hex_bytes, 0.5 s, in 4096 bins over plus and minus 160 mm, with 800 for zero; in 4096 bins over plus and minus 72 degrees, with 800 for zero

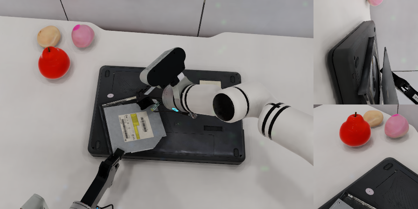R -41 722 358, -53 74 42, 67 5 75, 0. L -82 690 192, 42 24 88, 11 -97 22, 2. Camera 782, 0 91 41, 100 0 0

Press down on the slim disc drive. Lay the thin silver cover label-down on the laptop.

8038037FC800800800FFF91C81959E7F87E8805FFF
